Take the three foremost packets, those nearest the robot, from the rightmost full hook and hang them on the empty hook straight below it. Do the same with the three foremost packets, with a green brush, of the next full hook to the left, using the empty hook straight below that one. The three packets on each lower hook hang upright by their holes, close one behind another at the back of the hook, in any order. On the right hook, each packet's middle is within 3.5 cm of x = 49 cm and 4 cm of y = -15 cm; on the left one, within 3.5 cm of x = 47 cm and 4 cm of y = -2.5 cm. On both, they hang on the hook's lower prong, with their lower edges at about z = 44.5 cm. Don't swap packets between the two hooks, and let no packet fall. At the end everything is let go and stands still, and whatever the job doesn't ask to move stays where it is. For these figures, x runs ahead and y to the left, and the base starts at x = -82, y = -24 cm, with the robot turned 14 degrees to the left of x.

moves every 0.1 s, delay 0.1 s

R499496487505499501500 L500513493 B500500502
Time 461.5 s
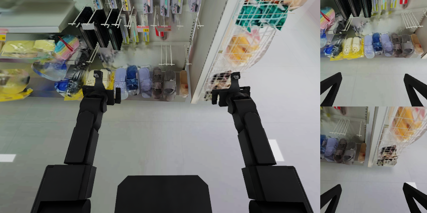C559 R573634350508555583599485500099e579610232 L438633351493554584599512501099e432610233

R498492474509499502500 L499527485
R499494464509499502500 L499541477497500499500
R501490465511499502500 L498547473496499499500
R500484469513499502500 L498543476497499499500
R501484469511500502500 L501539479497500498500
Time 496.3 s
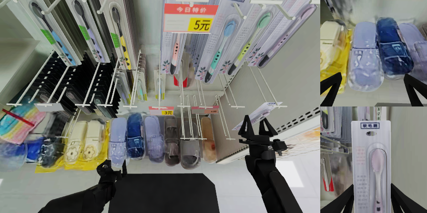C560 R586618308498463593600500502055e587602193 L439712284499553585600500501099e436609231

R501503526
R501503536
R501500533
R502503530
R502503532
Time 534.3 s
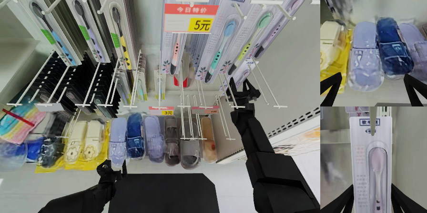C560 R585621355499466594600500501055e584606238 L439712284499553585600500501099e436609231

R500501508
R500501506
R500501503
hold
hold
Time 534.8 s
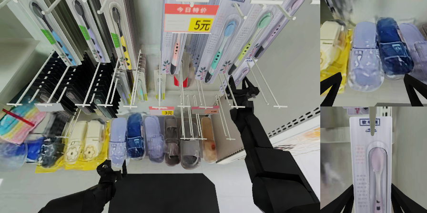C560 R585621357499466594600500501055e584605240 L439712284499553585600500501099e436609231

hold
hold
R499500500500499500515
R499500500500499500515
R500500500500500500512
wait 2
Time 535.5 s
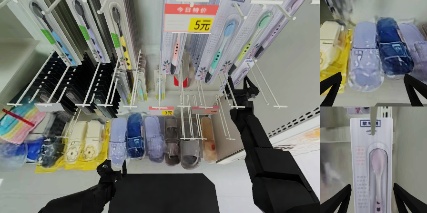C560 R585621357499466594600500501068e584606240 L439712284499553585600500501099e436609231

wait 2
R501500485
R501500470
R501500458
R503499457
R504493461
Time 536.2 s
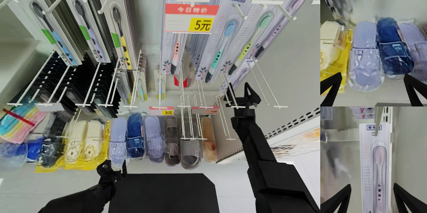C560 R584623347498468595600499502068e584607229 L439712284499553585600500501099e436609231

R503490462
R503493460
R503494459
R503494460
R503493476
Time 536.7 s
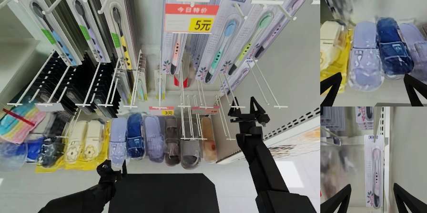C560 R585622328498468595600499502068e584607211 L439712284499553585600500501099e436609231

R502494476
R502492470
R503495459
R502497457
R500491461
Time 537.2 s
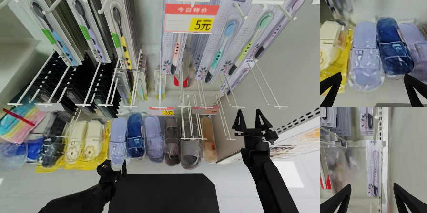C560 R585622313498468595600499502068e584604197 L439712284499553585600500501099e436609231

R499488467
R494481470
R490474471
R482460478502502502500
R477453485502503502500
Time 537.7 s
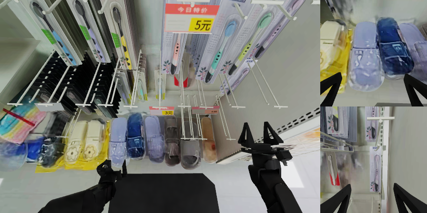C560 R583615298497470595600498502068e582598182 L439712284499553585600500501099e436609231

R471442492505503503500
R471439495504503502500
R470439496504502502500
R469438496504502502500
R470439496503502502500
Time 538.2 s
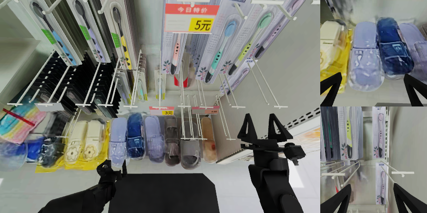C560 R572593297501469595600498499068e573597174 L439712284499553585600500501099e436609231

R470439494504502503500
R471440494504502502500
R473441496504503502500
R477446501504503503500e486511517
R481450506505502504500e492515527
